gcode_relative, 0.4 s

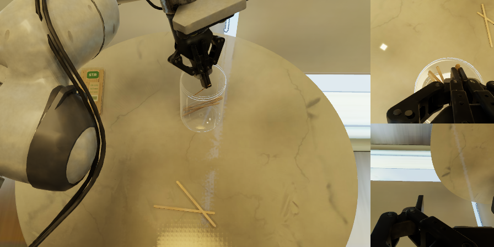R 342 -362 376, 45 1 -89, -1 100 1, 88. L 564 -43 173, -48 -27 -84, -52 86 1, 4. Camera -3 -2 958, 51 0 -86, 0 -100 0

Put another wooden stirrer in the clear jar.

T1 G91 G1 X0.0 Y0.0 Z0.0 A0.0 B0.0 C0.0 S87.6
T2 G91 G1 X0.0 Y0.5 Z-11.9 A-0.2 B0.3 C-0.1 S15.2
